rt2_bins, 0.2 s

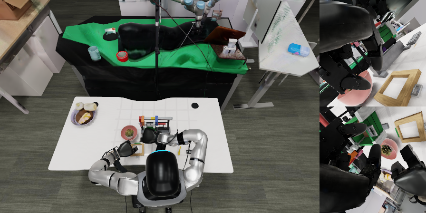R 275 51 172, 29 -1 -96, 8 100 2, 31, tips -9 67 128, 0 108 126, -44 50 62. L 272 175 70, 51 -11 -85, -2 99 -14, 25, tips -15 -70 126, -14 -105 125, -52 -47 58. Camera -146 11 1138, 57 -3 -82, -7 -100 -1

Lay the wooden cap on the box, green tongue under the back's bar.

0 128 128 128 128 128 128 159 128 128 128 128 128 128 128 128 128 126 129 122 136 128 126 196 128 128 128 128 128 128 128 128 128
